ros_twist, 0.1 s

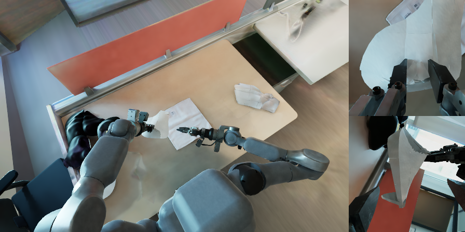R 370 -130 240, 68 73 -10, -27 37 89, 88. L 458 -6 255, 21 -43 -88, -69 -70 18, 26. Camera 114 52 1155, 34 -20 -92, -51 -86 0

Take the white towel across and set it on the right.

right_twist: {linear: {x: -0.005, y: 0.006, z: 0.005}, angular: {x: -0.02, y: -0.01, z: 0.01}}
right_gripper: {position: 0.088}
left_twist: {linear: {x: 0.000, y: 0.000, z: 0.000}, angular: {x: 0.00, y: 0.00, z: 0.00}}
left_gripper: {position: 0.000}
